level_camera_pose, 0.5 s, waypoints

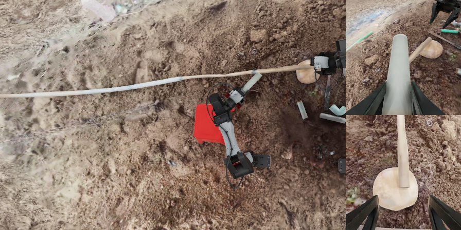R 70 1659 473, -68 71 17, 4 -19 98, 65. L -276 1553 356, 62 38 69, 67 19 -71, 31. Camera 1811, -40 91 14, 92 40 0
R518915368432571517504481598065 L431888339562538569567519429031

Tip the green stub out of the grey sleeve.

R518915368432571517504481598066 L410883316515547587598503481000
